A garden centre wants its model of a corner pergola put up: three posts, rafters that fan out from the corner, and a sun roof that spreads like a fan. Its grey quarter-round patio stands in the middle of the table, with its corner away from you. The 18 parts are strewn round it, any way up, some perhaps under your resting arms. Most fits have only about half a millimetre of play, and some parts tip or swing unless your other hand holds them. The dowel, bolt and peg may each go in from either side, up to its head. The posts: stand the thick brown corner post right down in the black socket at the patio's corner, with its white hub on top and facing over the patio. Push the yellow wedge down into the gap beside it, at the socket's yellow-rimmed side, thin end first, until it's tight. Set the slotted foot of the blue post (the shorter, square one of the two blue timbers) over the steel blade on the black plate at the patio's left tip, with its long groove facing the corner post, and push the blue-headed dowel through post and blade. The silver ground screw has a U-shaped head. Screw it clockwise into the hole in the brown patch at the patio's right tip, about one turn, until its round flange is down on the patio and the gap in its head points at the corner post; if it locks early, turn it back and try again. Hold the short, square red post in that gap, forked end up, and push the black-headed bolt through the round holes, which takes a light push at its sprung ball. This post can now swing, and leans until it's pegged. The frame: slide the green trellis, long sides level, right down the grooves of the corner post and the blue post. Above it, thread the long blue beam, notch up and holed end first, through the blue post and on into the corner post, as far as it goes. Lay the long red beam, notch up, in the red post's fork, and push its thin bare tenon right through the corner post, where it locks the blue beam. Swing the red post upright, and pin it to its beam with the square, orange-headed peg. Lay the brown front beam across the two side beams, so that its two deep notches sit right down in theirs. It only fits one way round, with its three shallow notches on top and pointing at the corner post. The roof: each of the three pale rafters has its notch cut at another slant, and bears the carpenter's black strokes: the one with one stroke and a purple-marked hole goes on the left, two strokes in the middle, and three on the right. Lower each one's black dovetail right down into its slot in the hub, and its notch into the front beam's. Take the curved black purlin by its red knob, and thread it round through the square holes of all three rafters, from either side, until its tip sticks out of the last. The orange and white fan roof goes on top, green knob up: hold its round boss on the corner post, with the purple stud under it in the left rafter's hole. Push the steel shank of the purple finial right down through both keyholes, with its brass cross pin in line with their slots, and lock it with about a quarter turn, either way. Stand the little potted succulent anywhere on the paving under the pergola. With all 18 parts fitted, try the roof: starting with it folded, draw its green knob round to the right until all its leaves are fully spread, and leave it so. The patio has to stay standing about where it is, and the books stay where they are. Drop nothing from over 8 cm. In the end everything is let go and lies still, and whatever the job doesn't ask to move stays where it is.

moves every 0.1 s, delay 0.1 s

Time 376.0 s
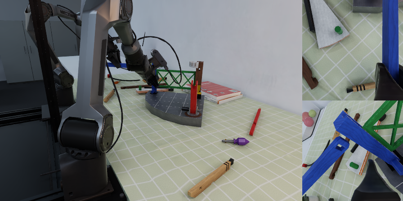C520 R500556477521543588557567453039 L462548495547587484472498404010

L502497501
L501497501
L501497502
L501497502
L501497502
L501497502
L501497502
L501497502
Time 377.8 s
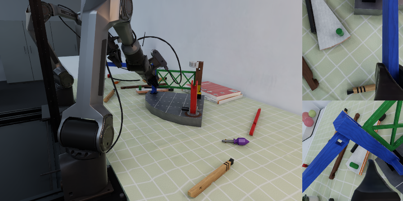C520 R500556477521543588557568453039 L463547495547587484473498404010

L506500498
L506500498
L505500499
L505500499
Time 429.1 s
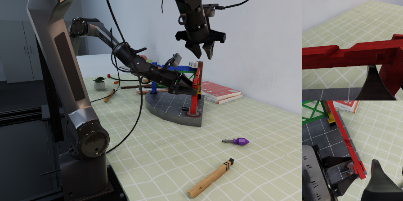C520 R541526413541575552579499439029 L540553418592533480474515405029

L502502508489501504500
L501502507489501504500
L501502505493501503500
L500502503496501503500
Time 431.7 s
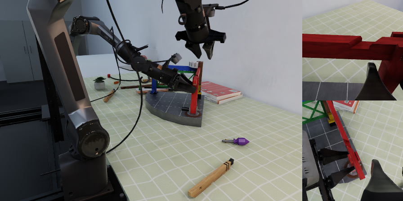C520 R541526413541575552579499439029 L539553422590535475473500404029

L473491517502499500500
L477493527503498501500
L479495535503498503500
L486498529502498503500
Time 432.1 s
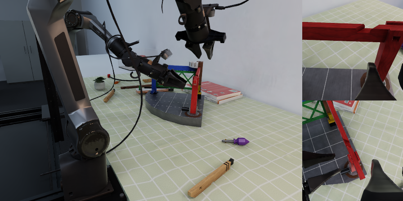C520 R541526413541575552579499439029 L530550427590537476474501403029

L483502527502499504500
L479504529503499505500
L474505533504498506500
L482504524503498504500
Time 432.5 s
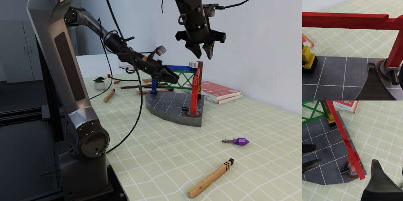C520 R541526413541575552579499439029 L524549438589541479476503403029

L481505523503498504500
L477506526503498505500
L471508530504497506500
L479507523503498505500
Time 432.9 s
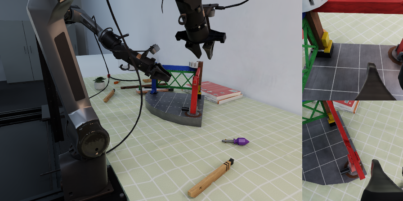C520 R541526413541575552579499439029 L519549446588545483478505403029

L479508522503497505500
L475509524503497505500
L470511529503496506500
L478509521502497505500
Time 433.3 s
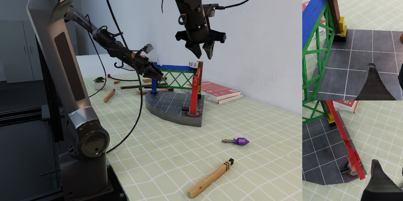C520 R541526413541575552579499439029 L510551456585551488482508402029

L479510522502496505500
L478511526502495505500
L474513532503493506500
L480511523502495505500
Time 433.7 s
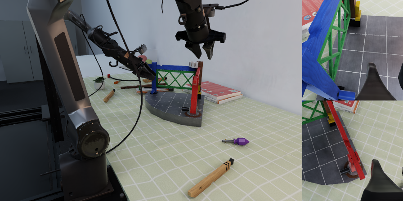C520 R541526413541575552579499439029 L503553465583555495487510401029

L484510525501494505500
L485510531500492504500
L484512538500490504500
L487510527500492504500
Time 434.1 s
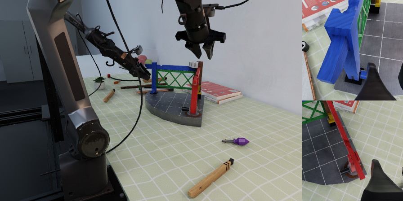C520 R541526413541575552579499439029 L498555475581558503495511401029

L489510528500492503500
L490509533499490503500
L488511539498488503500
L492509528498491502500
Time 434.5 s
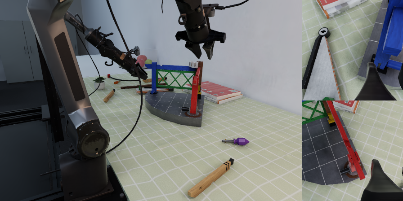C520 R541526413541575552579499439029 L495557486579561512507511401029

L490510527498491503500
L488512531498490503500
L486514538497488504500
L489514527498491503500
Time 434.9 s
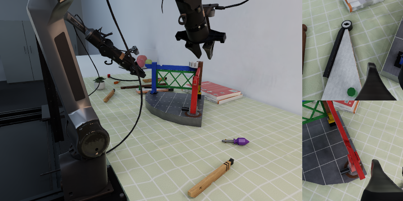C520 R541526413541575552579499439029 L492558498576561521519510402029

L488514526497491503500
L485514530497490503500
L481515535496488503500
L486514524497492503500
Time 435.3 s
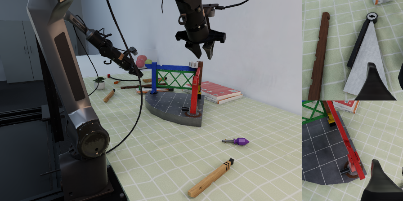C520 R541526413541575552579499439029 L488560509571563530531509406029

L485514523497492503500
L482514526496490503500
L478515531495488503500
L483513522496492502500
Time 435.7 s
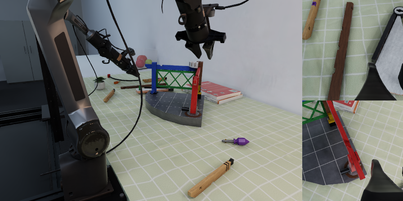C520 R541526413541575552579499439029 L483562519566565537543508410029

L481514521496492502500
L478514523496490502500
L473516527495488502500
L480514519495491502500
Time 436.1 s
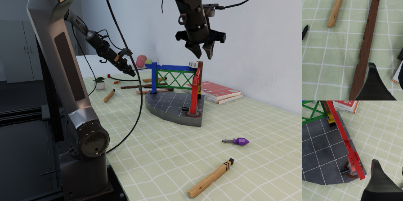C520 R541526413541575552579499439029 L476564529560567544554507416029

L478515517495491502500
L475515519495490502500
L470516523495488502500
L477515516495492502500
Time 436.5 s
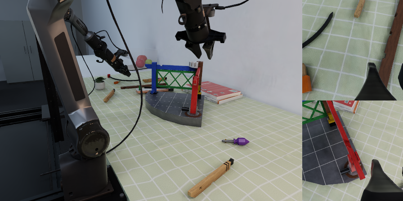C520 R541526413541575552579499439029 L468566537553569549564506423029

L476515514495492502500
L472516514494490501500
L468516516494488501500
L475515511494491501500
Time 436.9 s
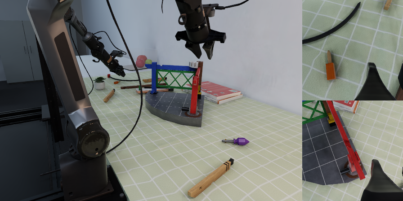C520 R541526413541575552579499439029 L461568544547571553572505430029

L478514508495493501500
L481513505495494501500
L482512504495494501500
L485512503495495501500
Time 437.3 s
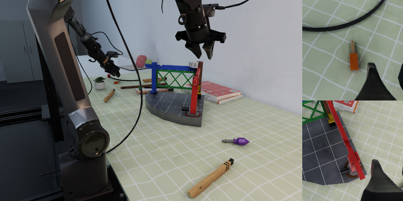C520 R541526413541575552579499439029 L452570550540573556580503440029

L487512501496496501500
L490512500496497501500
L491511500496497500500
L492511500496497500500
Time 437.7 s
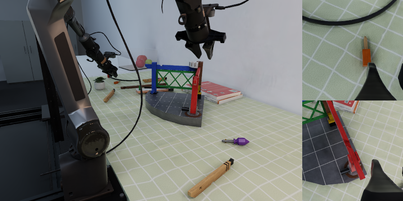C520 R541526413541575552579499439029 L448571552536574557583502444029

L492511499496498500500
L493511499496498500500
L496510498496499501500
L498509497497500501500
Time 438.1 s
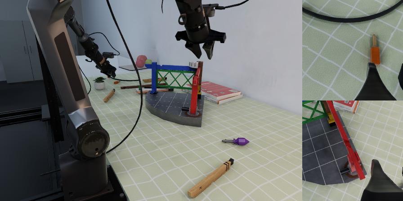C520 R541526413541575552579499439029 L445572553534575557585502447029

L500508496
L500508497
L500508497
L500508497
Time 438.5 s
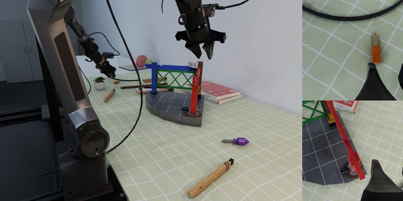C520 R541526413541575552579499439029 L445572553534575557585502447029

L500508497
L500508497
L500508497
L500507497
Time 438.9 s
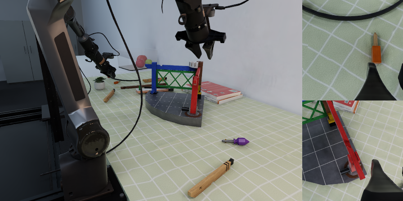C520 R541526413541575552579499439029 L445573553534575557585502447029

L500506497
L500505497
L500505497
L500505497
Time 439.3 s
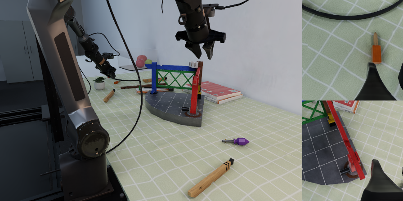C520 R541526413541575552579499439029 L445573553534575557585502447029

L500505497
L500505497
L500505497
L500505497
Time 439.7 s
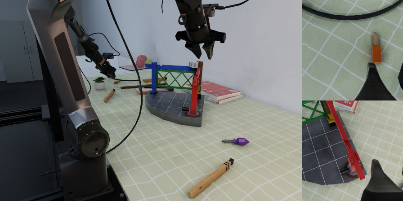C520 R541526413541575552579499439029 L445573553534575556585502447029

L500505498
L500504498
L500504498
L500504498
L500504498
L500504498
L500504498
L501504498
L500504498
L500503498
L500503498
L501503498
L501503498
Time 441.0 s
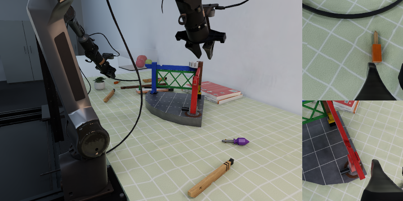C520 R541526413541575552579499439029 L444573553534576556585502447029

L500503498
L500503498
L501503498
L501503498
L500503498
L501503498
L501503498
L501503498
L500503498
L501503498
L501503498
L501503498
L500503499
L500503499
L500503498
L501502499
L501502499
L505509504
L508515508
L510516511500501499500
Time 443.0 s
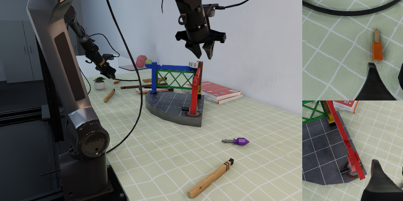C520 R541526413541575552579499439029 L444576553533577555585501447029

L510512513
L510508512
L510506510
L510504509
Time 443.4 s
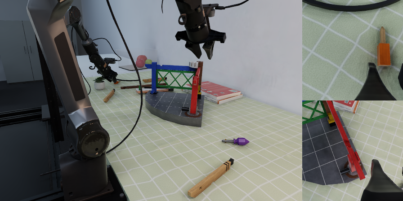C520 R541526413541575552579499439029 L446581555533578554585500448029

L508502507
L508502507
L508502507
L508503508
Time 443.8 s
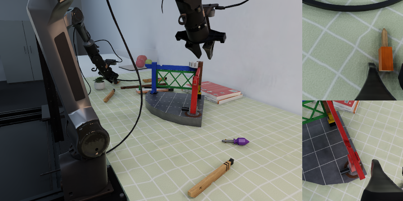C520 R541526413541575552579499439029 L447583557533578554585500448029

L508501507
L507499505
L506497504
L506497504
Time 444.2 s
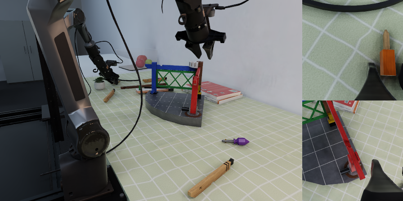C520 R541526413541575552579499439029 L447585558533578554585500448029

L506497503
L505497503
L505497503
L505497503
L505497503
L505497503
L505498503
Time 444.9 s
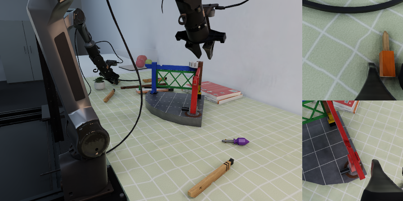C520 R541526413541575552579499439029 L448584558533577554585500448029

L503499502
L502499501
L502499501
L502499501
